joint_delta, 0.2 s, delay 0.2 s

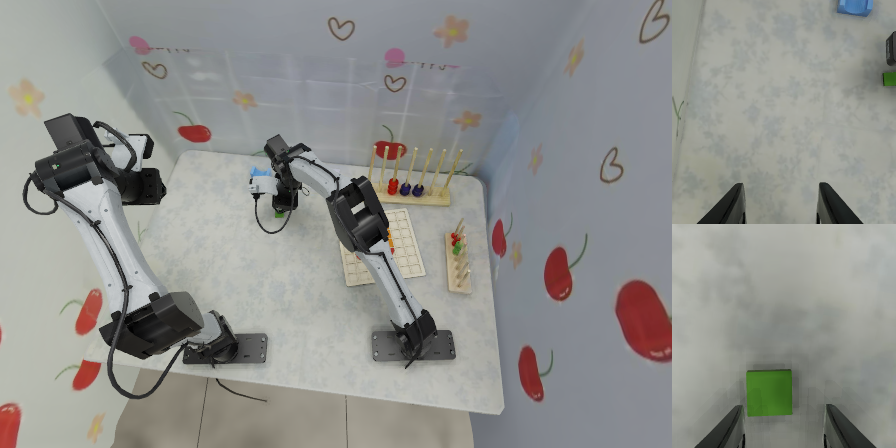R joints 36 140 120 -56 -16 -54, 403 120 42, 4 36 -93, 100 3 5, 37. L joints 30 78 101 -85 14 26, 260 331 325, 51 1 -86, 1 -100 -1, 34. Camera -168 -46 914, 50 0 -87, -1 -100 -1

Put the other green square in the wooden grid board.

R500511512497489500501 L500500500500500500499
